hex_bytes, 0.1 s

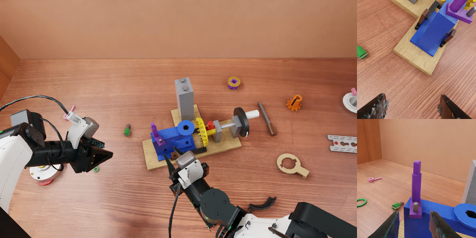R -53 578 222, -56 2 83, 83 -2 56, 28. L -244 606 253, 65 68 33, 65 -29 -70, 48. Camera 754, -5 87 49, 100 6 0

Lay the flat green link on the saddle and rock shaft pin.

7FF7FB801800800800B1B7E17BE80984479274F885
